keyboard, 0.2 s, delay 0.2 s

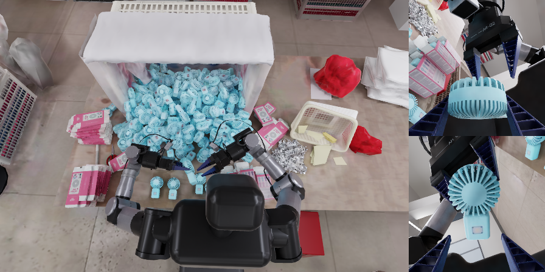R -7 1022 264, -89 21 -41, 29 95 -14, 70. L -69 1044 293, 99 3 -14, -3 -90 -43, 71. Camera 1348, 1 91 41, 100 -1 0

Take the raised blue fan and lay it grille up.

R> a6 f2 s3 x10 L> x41
